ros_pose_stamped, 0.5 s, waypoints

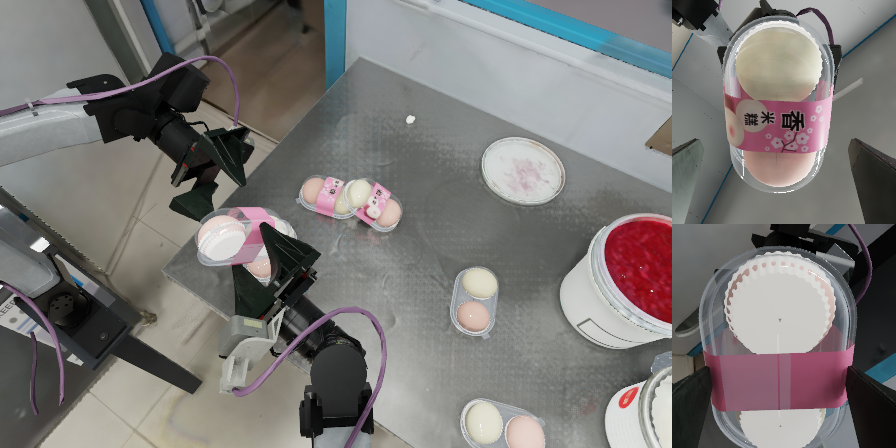R 206 -26 313, 10 96 26, 59 -27 76, 78. L 251 58 307, -9 -96 -27, 60 -27 75, 87. Camera 63 -255 823, 41 27 -87, 55 -83 0
right_pose: {position: {x: 0.2058, y: -0.0257, z: 0.3133}, orientation: {x: -0.226, y: -0.563, z: -0.764, w: 0.220}}
right_gripper: {position: 0.0784}
left_pose: {position: {x: 0.2512, y: 0.0575, z: 0.3069}, orientation: {x: 0.764, y: 0.228, z: -0.225, w: 0.560}}
left_gripper: {position: 0.0870}

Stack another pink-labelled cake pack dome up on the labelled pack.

right_pose: {position: {x: 0.2028, y: -0.0272, z: 0.3114}, orientation: {x: -0.225, y: -0.565, z: -0.763, w: 0.220}}
right_gripper: {position: 0.0724}
left_pose: {position: {x: 0.2293, y: 0.0166, z: 0.3059}, orientation: {x: 0.767, y: 0.220, z: -0.216, w: 0.563}}
